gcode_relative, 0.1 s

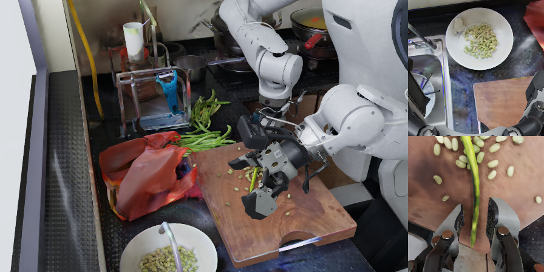R 251 -35 63, 8 7 -99, 62 -79 -1, 28. L 458 251 218, 81 -10 -57, -13 -99 -1, 121. Camera 682 762 715, -25 -79 -56, -95 30 0

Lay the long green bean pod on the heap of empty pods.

T1 G91 G1 X0.1 Y0.0 Z-2.1 A-0.1 B0.0 C-0.2 S26.3
